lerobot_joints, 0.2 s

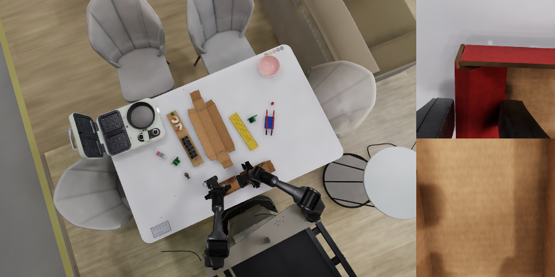R joints 35 112 -76 2 55 -56, 304 -72 14, -2 7 -100, 100 0 -2, 80. L joints -27 109 -69 -4 55 -25, 300 134 30, -4 -1 -100, 0 -100 1, 25. Camera 401 135 1497, 13 -5 -99, -42 -91 -1
{"right_j1.pos": 34.6, "right_j2.pos": 112.4, "right_j3.pos": -75.9, "right_j4.pos": 2.2, "right_j5.pos": 54.5, "right_j6.pos": -55.6, "right_grip.pos": 95, "left_j1.pos": -26.7, "left_j2.pos": 108.6, "left_j3.pos": -68.9, "left_j4.pos": -4.3, "left_j5.pos": 54.8, "left_j6.pos": -24.8, "left_grip.pos": 30}

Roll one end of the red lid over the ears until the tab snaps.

{"right_j1.pos": 34.2, "right_j2.pos": 112.0, "right_j3.pos": -75.2, "right_j4.pos": 2.3, "right_j5.pos": 53.8, "right_j6.pos": -56.2, "right_grip.pos": 94, "left_j1.pos": -27.0, "left_j2.pos": 109.0, "left_j3.pos": -68.4, "left_j4.pos": -2.5, "left_j5.pos": 52.3, "left_j6.pos": -25.6, "left_grip.pos": 29}
